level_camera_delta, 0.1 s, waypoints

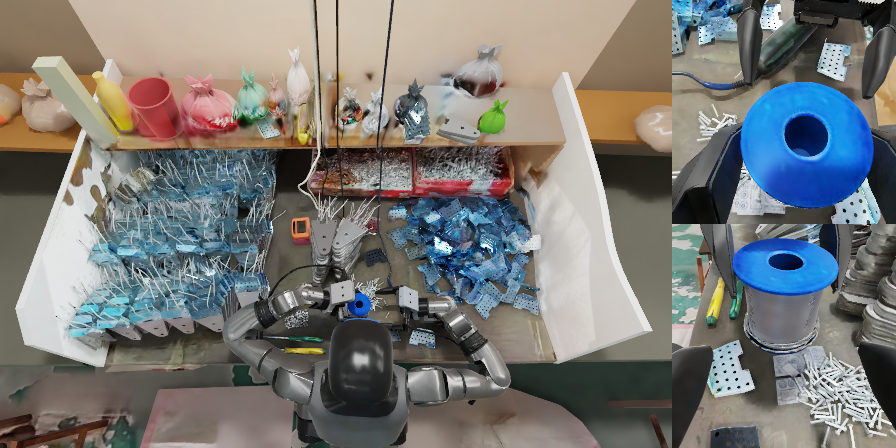R 110 1041 305, -95 31 7, 7 1 100, 81. L 59 1025 309, 84 54 3, 6 -3 -100, 61. Camera 1157, 0 88 47, 100 0 0

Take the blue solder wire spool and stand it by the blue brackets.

R482506500499500499501 L505491501502501496459
